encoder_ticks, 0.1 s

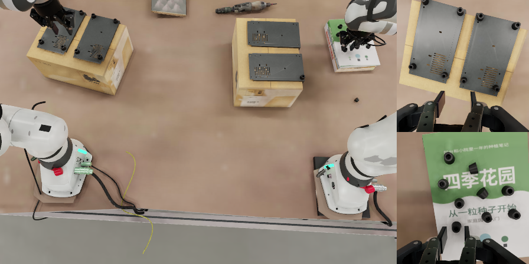R joints -3 16 -3 -132 2 146 -7, 521 -573 80, -1 0 -100, 2 -100 0, 32. L joints -9 -29 5 -148 3 118 -6, 378 510 294, 0 0 -100, 2 -100 0, 44. Camera -278 22 1205, 33 1 -94, 5 -100 1
2020,2225,2015,550,2076,3714,1969,32,1945,1712,2104,367,2086,3389,1978,44

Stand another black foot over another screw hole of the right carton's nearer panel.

2019,2246,2016,554,2078,3732,1967,33,1945,1712,2104,367,2086,3389,1978,44
